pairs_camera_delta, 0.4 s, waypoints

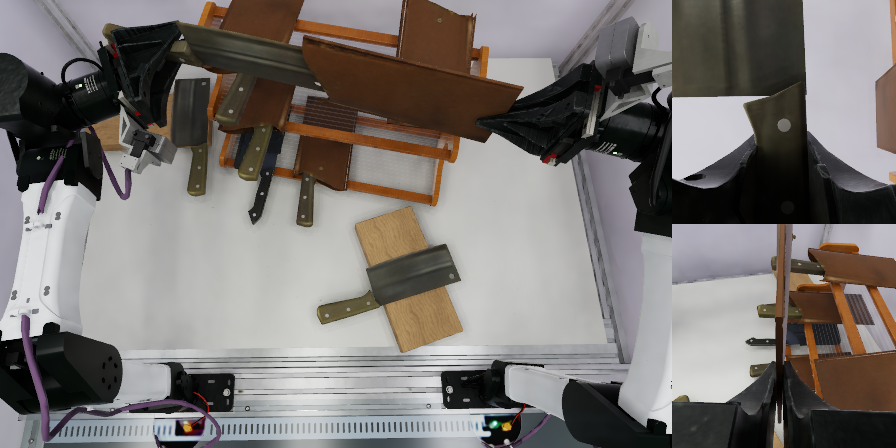R 176 -123 481, -95 -27 13, 30 -93 23, 5. L -206 -237 548, 93 -37 6, 2 21 98, 29. Camera 885, 1 -31 -95

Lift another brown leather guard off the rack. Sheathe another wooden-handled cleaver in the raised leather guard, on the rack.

R: position x=-6 y=+1 z=+0 rotation rx=-0.1 ry=-0.2 rz=-0.6 grip=-5 | L: position x=+18 y=+5 z=-1 rotation rx=+0.0 ry=+0.8 rz=+2.3 grip=-29
